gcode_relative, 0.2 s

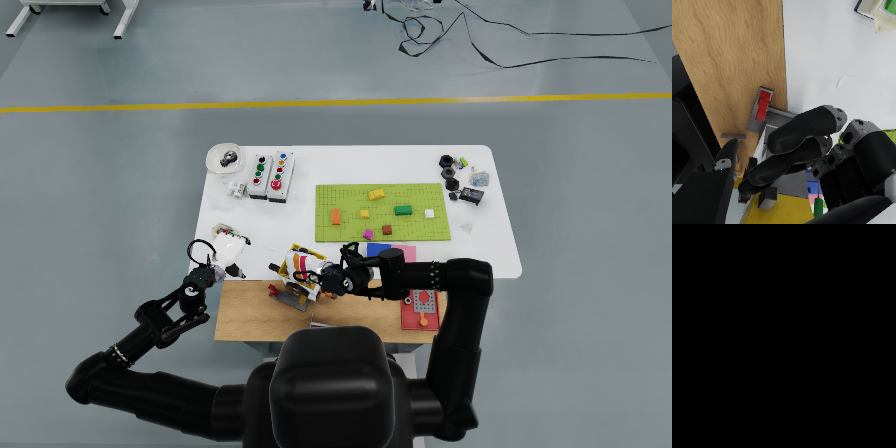R 358 57 247, 18 -13 -98, -9 98 -14, 31, tips -71 110 181, -80 170 201, -69 120 145, -87 120 134, -108 124 126. L 393 248 206, -2 -35 -94, 100 -6 0, 91, tips -2 116 175, -4 226 176, 17 143 132, 32 153 122, 53 161 116. Camera 17 -17 1193, 45 -1 -89, -1 -100 0

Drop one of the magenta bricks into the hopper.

T1 G91 G1 X0.4 Y-0.6 Z0.3 A0.0 B0.0 C0.0 S19.5
T2 G91 G1 X0.0 Y0.0 Z0.0 A0.0 B0.0 C0.0 S94.0
